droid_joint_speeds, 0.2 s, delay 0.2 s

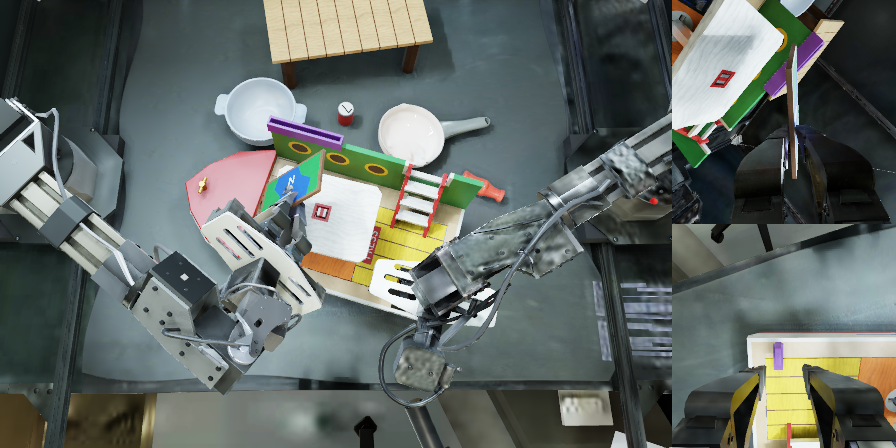R joints 29 15 2 -1 70 -43, -207 -99 127, -1 3 -100, 29 96 3, 29. L joints -38 25 -16 50 110 112, -109 68 249, 83 -13 -54, 50 61 62, 2. Camera -313 20 825, 30 -1 -95, 0 -100 1

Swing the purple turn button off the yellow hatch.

[0.01, 0.02, 0.00, 0.00, 0.00, -0.01, 0.54, 0.24, -0.08, -0.15, -0.30, 0.02, -0.36, 1.00]
